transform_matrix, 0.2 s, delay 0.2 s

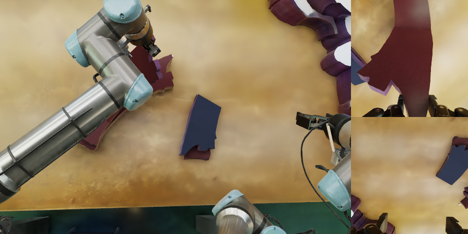R 375 -524 418, 48 1 -88, 0 100 2, 87. L 606 -50 339, 20 -23 -95, 76 66 0, 40. Camera 147 -1 1236, 25 -15 -96, 0 -99 15
right matrix: -0.879 0.005 0.476 0.375 0.012 1.000 0.012 -0.524 -0.476 0.016 -0.879 0.418; gripper: 0.087
left matrix: -0.625 0.756 0.198 0.606 0.718 0.655 -0.234 -0.050 -0.306 -0.004 -0.952 0.339; gripper: 0.040

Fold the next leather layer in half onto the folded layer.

right gripper: 0.088
left matrix: -0.581 0.756 0.301 0.559 0.670 0.654 -0.351 0.004 -0.462 -0.002 -0.887 0.482; gripper: 0.002
